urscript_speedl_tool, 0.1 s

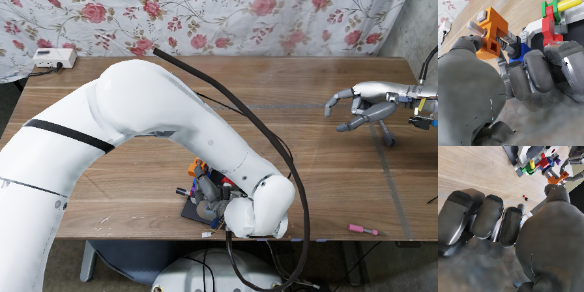R 279 603 464, -66 68 -32, 22 -23 -95, 44, tips -55 -127 240, -53 -181 241, -18 -133 140, 0 -134 138, 15 -145 126. L -49 705 384, -19 6 98, 7 100 -5, 22, tips -60 148 218, -61 180 218, -27 150 121, -12 153 121, 8 162 108. Camera 866, 0 84 55, 100 0 0

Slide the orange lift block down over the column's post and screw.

speedl(in_tool([0.000, 0.000, 0.000, 0.00, 0.00, 0.00]), a=5) # right
rq_move(132) # right
set_thumb([0.000, 0.000, 0.000]) # right
set_index([0.000, 0.000, 0.000]) # right
set_middle([0.000, 0.000, 0.000]) # right
set_ring([0.000, 0.000, 0.000]) # right
set_little([0.000, 0.000, 0.000]) # right
speedl(in_tool([0.003, 0.010, 0.001, 0.00, 0.00, 0.00]), a=5) # left
rq_move(255) # left
set_thumb([0.000, 0.000, 0.000]) # left
set_index([0.000, 0.000, 0.000]) # left
set_middle([0.000, 0.000, 0.000]) # left
set_ring([0.000, 0.000, 0.000]) # left
set_little([0.000, 0.000, 0.000]) # left
